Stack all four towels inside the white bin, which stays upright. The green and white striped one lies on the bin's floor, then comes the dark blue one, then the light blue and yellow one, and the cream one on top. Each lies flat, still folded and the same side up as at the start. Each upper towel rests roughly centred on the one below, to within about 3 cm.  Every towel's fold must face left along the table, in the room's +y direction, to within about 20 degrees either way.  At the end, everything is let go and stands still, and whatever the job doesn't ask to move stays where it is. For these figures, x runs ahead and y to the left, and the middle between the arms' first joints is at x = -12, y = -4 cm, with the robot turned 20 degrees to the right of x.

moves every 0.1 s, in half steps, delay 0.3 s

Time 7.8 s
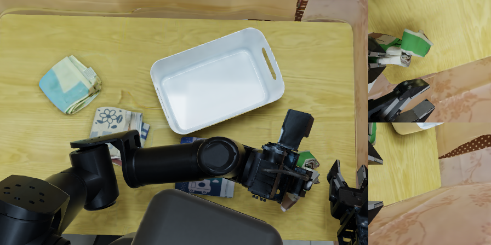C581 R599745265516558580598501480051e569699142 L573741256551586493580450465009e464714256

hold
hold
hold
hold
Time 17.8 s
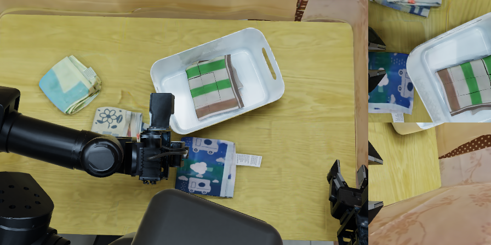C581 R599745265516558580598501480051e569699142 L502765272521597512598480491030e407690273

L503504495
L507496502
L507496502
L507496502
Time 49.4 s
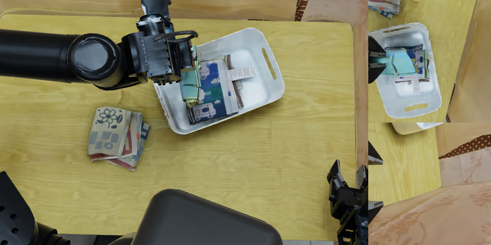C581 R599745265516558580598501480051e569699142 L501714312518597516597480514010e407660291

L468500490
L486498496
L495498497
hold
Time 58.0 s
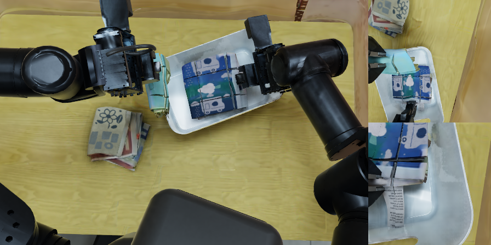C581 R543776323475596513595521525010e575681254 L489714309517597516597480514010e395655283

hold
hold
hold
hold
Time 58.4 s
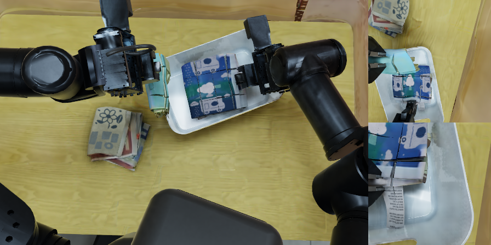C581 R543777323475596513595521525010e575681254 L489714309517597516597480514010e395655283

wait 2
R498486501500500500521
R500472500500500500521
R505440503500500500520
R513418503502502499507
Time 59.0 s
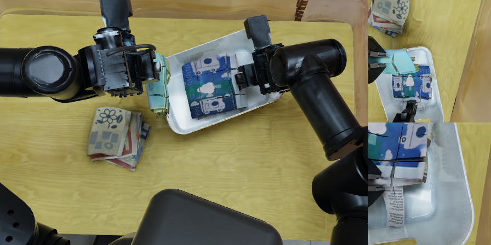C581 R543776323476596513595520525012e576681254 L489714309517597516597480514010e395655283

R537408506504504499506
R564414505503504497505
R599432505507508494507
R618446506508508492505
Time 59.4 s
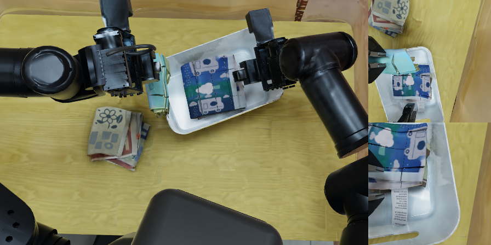C581 R545762323476596513595520525032e583679252 L489714309517597516597480514010e395655283

R635460502507510490500e575464471
R635460502507510490500e569458472
R627468502505508488500
R613472502506508490500
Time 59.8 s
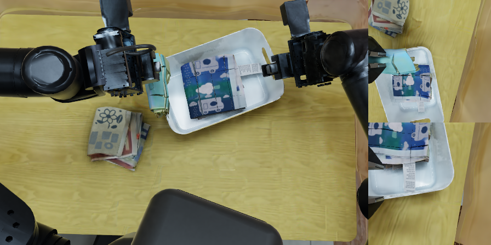C581 R566751323481597518597515521038e595674248 L489714309517597516597480514010e395655283

R575480500505506495500
R554488499503504495500
R523494500
R506496500
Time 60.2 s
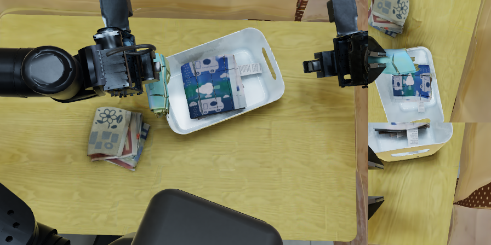C581 R587746324489597523598508516038e604668244 L489714309517597516597480514010e395655283

hold
hold
hold
L505506503
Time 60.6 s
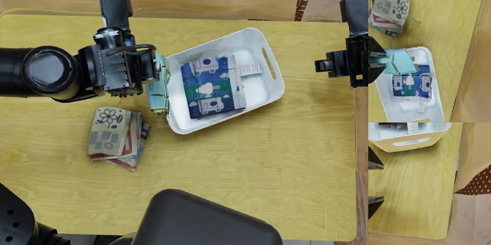C581 R590745324490597523599507516038e606667243 L489714309517597516597480514010e396655283

L509510504
L527514509
L543516513
L567518517
L583518522
L605514527
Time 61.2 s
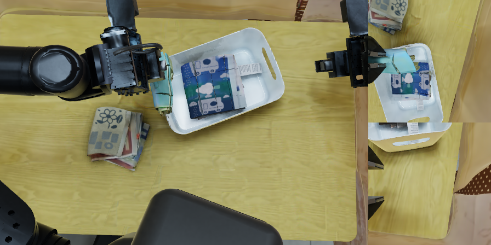C581 R590745324490597523599507516038e606667243 L494715310518597517597480514010e401658287

L615510534
L622508536
L623506538e620500541
L611518533e609494532
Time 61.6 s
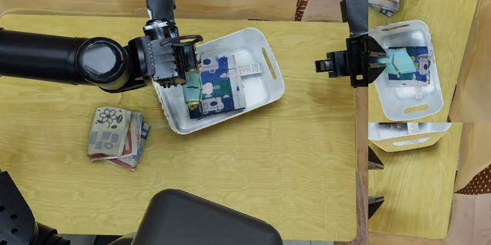C581 R590745324490597523599507516038e606667243 L514718315517597516597480514010e419664297

L598528533
L569550524
L550564515
L512580507
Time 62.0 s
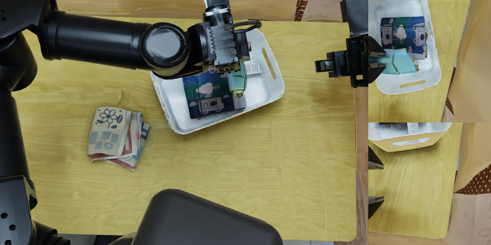C581 R590745324490597523599507516038e606667243 L536722322518597516597480515010e439666303

L487590497
L460594492
L443594489
L429586485497500505492
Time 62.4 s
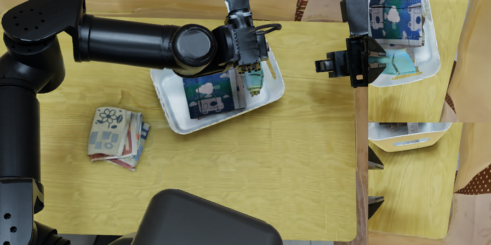C581 R590745324490597523599507516038e606667243 L542735324519597517597479514010e446670302

L424578480497500505492
L424570482499500504492
L422570480498500507492
L426562481498502507492
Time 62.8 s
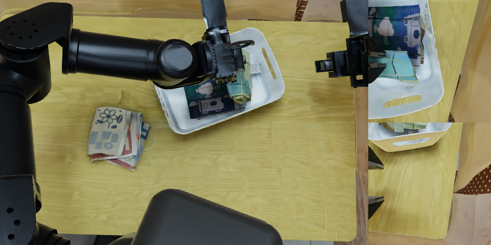C581 R590745324490597523599507516038e606667243 L530752322517597517597481515010e439675299

L431556484498502507492
L442544487e463518479
L453536486e469518480
L468524488
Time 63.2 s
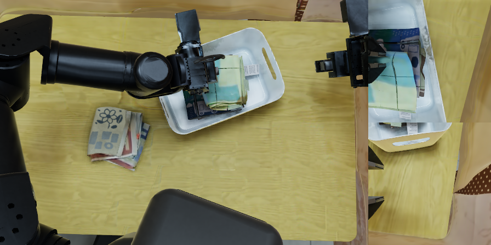C581 R590745324490597523599507516038e606667243 L516763320513598516598484514010e430678296

L479516493499500502492
L491510496
L495506495
L495504497
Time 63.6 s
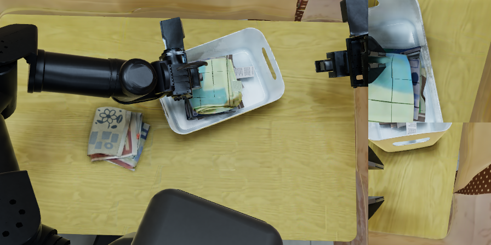C581 R590745324490597523599507516038e606667243 L509768318512598516598485515010e425679294

L497504497
L496504499
L496504499
L498504499
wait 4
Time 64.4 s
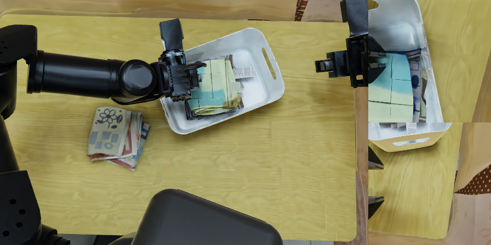C581 R590745324490597523599507516038e606667243 L509769318512598515598486514010e425679294

L500492500
L502486499
L507468502
L514454504
L523436508503500495492
Re504486501 L529428508503498495492
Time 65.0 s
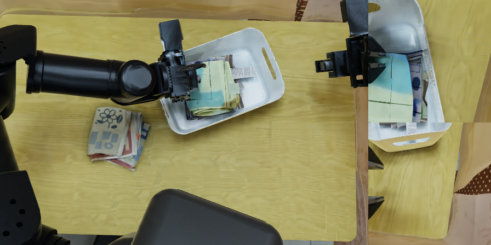C581 R590745324490597523599507516038e606667243 L508767317510598514598487514010e425679294

Re505484503 L536422511502498493492
R509498502 L545420512502500493492
R503498503 L549420511502500493492e517492510
L551420511502500491492e520492511
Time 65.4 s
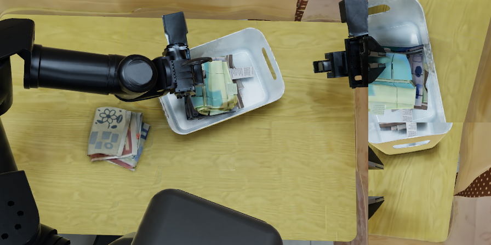C581 R589746323490597523599507516038e606666243 L512755318512598515598486515010e425676295

L548422507502500491492
L544422508503502495492
L540416508
Re504486501 L531414508503500495492
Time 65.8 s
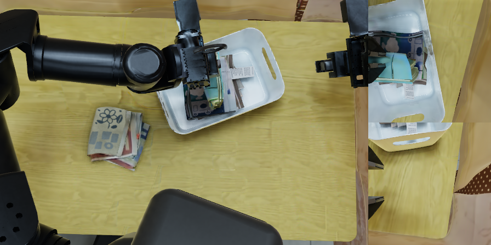C581 R590745324490597523599507516038e607665243 L520741319515598515597482515010e428673298

R487500497e503488503 L511416503
R480500495498498501500 L496418499
R440500492498496507500 L467432493e459452503
R409502488496494507500 L447444488e440450494
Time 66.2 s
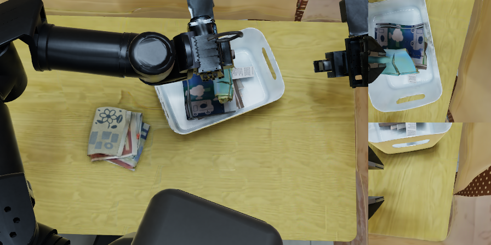C581 R589745323490597523599507515038e606665244 L525726320517597516597481514010e429668300

R379504482493492510494 L420464481
R363506478493490512494 L409476473
R364510480494490514494 L405486471
R367516479493492512500 L404492469
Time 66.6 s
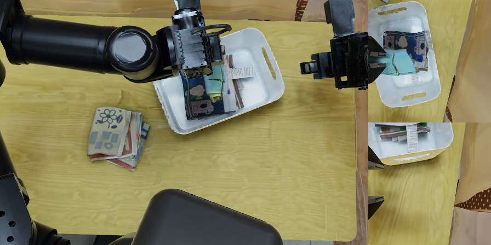C581 R575745321486597520598511517037e604667245 L515716317517597516597480514010e419661298

R390534485494494510500 L417496471
R406550489496496507500 L431496476
R438562493 L456496483
R455568494 L471496492
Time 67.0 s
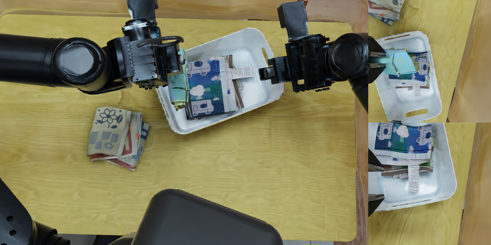C581 R551748319478596516596519522032e597672248 L496714311518597517597480514010e403657289

R472552495 L488496495
R478534494 L498496499
R487516497 L504496499
R491508496 L504498499
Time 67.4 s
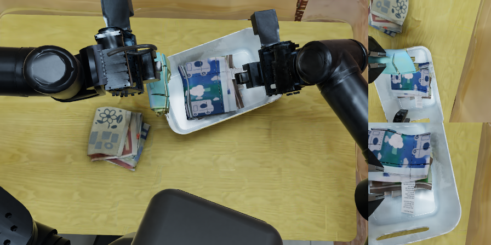C581 R542759318477596514595520522032e590676250 L489714309517597517597480514010e396654283

R493504498
R495502497
R495502497
R495502497
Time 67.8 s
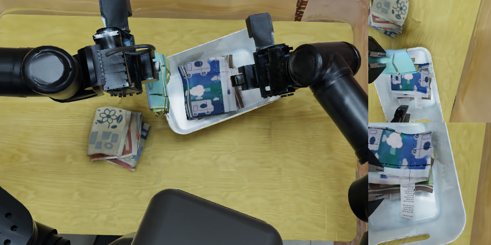C581 R541761318477596514595520522032e588678250 L489714309517597517597480514010e395654283

R496502499
hold
hold
hold
hold
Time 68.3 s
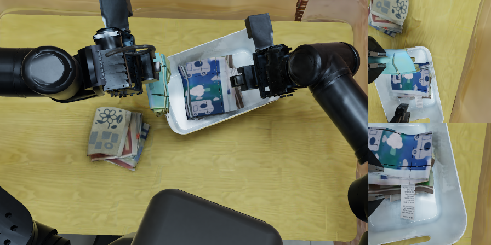C581 R541761318476596514595520522032e588678251 L489714309518597517597480514010e395654283

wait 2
R496508501
R493522504
R488548508500504500500
R481570507
R480570503498504501500
R482558503
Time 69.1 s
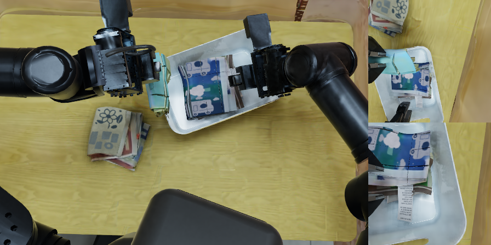C581 R540765320476596515596521521032e585679251 L489714309518597517597480514010e395654283

R490538501
R494524500
R498514501
R499510498
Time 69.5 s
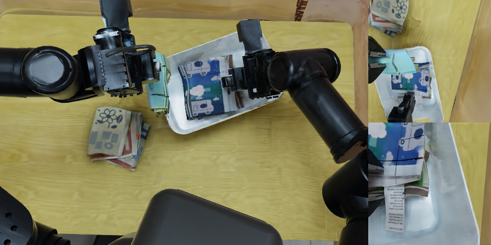C581 R536777321476596515596521519032e578681253 L489714309518597517597480514010e395654283

R499508498
R499508498
R499508498
R499508498
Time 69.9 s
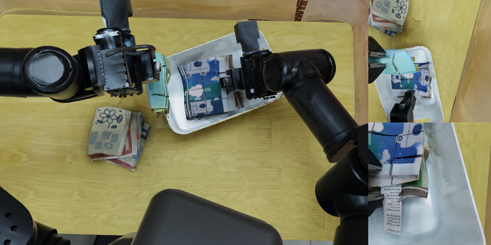C581 R536778321476596515596521519032e575682254 L489714309518597517597480514010e395654283

R499508496
R501508496
R501508496499500498468
R501508496499500498468
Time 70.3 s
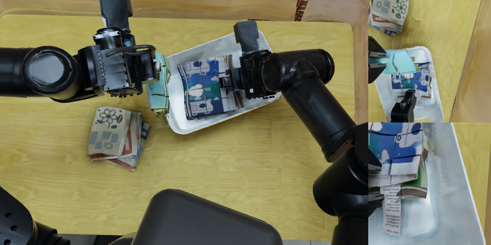C581 R536779322476596515596521519032e574682254 L489714309518597517597480514010e395654283

R507510496499500498479
R506510492498500499491
R506510492498500499491
R507508494499500496491
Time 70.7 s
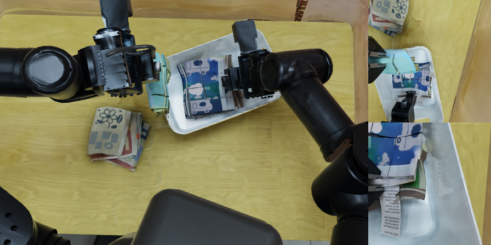C581 R535779322475596516596522519010e574682254 L489714309518597517597480514010e395654283

R509502493
R509496493
R515482494
R520472498
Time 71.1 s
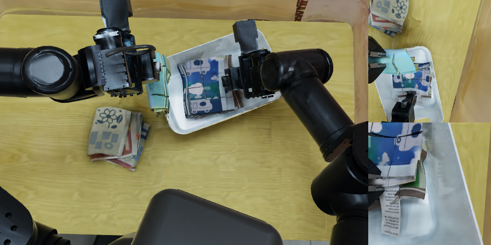C581 R535779322476596516596521519010e574682254 L489714309518597517597480514010e395654283

R528468505
R529470508
R527484507
R522496506
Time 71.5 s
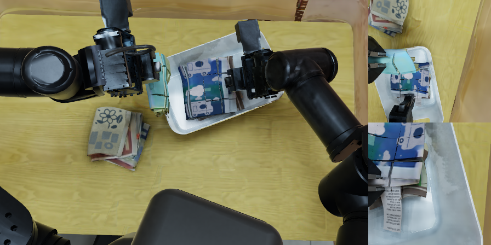C581 R538775321476596515596521519010e577681253 L489714309518597517597480514010e395654283

R518502503
R516506504
R516510504
R513514503
